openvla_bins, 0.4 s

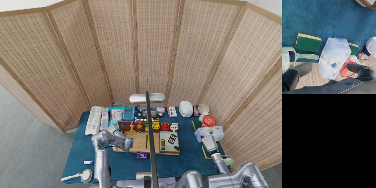R 495 365 1024, 18 33 93, -42 -82 38, 63, tips -15 88 131, -23 144 135, -28 81 85, -45 82 78, -63 85 73. L -204 315 1186, 35 25 90, -79 -45 43, 18, tips -6 94 116, 14 116 145, 16 84 79, 34 90 74, 51 88 66. Camera 1252, -2 -69 -73

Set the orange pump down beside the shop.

128 128 128 128 128 128 168 128 128 128 128 128 128 128 128 128 128 128 128 128 128 128 135 145 135 122 108 109 60 128 128 128 128 128 128 128 128 128 128 128 128 128 128 128
